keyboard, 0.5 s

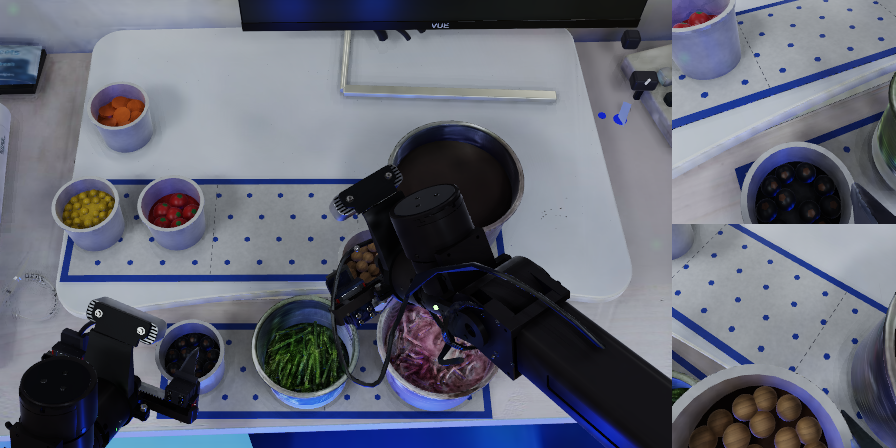R 42 734 385, -41 72 56, 82 1 58, 78. L -191 799 310, 31 50 81, 94 -1 -35, 87. Camera 857, 1 86 50, 100 -1 0

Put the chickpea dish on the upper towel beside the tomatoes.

R> a61 f13 w33 q2 x23
